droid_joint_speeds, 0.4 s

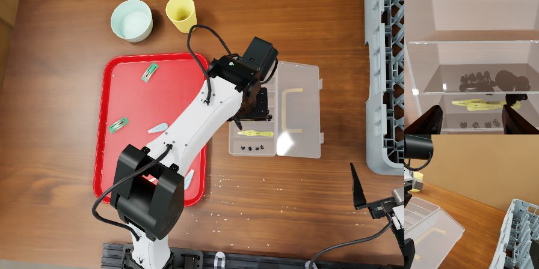R joints -2 2 2 0 -21 -13, 237 -194 206, 94 34 -2, 34 -92 22, 94. L joints -27 121 95 -62 -1 -29, 360 57 72, 2 -1 -100, 2 -100 2, 50. Camera 149 3 869, 19 19 -96, 5 -98 -18

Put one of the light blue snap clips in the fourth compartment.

[0.00, 0.00, 0.00, 0.00, 0.00, 0.00, 0.00, 0.04, -0.33, -0.17, -0.09, -0.01, 0.21, 0.52]
